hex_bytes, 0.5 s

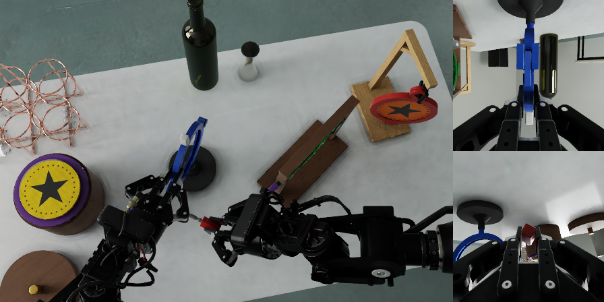R -26 898 121, -68 70 22, -42 -12 -90, 21. L -99 849 216, 38 37 85, -91 1 41, 14. Camera 1011, 0 96 30, 100 0 0

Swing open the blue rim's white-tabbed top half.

800800800800800800FFF7D08007FF7FB7FA7F9DAD
